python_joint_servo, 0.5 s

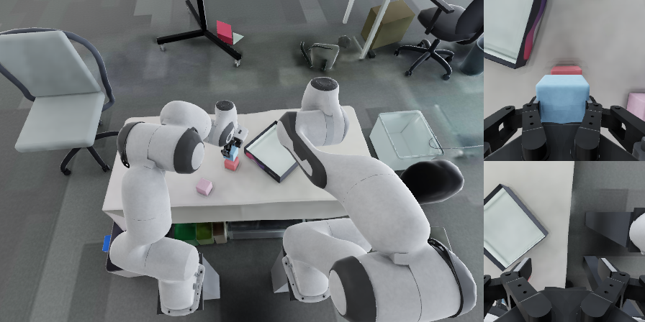R joints 1 -41 0 -154 0 112 45, 324 -247 403, -2 1 -100, -100 -1 2, 85. L joints -17 28 -6 -121 6 149 46, 531 18 136, 0 0 -100, -88 48 0, 47. Camera -162 -6 1209, 51 -2 -86, -8 -100 -2
right.servo_j([0.013, -0.714, -0.006, -2.682, 0.002, 1.948, 0.782])
right.gripper.move(0.085)
left.servo_j([-0.300, 0.497, -0.110, -2.104, 0.104, 2.597, 0.800])
left.gripper.move(0.047)

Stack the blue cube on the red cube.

left.servo_j([-0.302, 0.494, -0.108, -2.115, 0.104, 2.606, 0.797])
left.gripper.move(0.007)
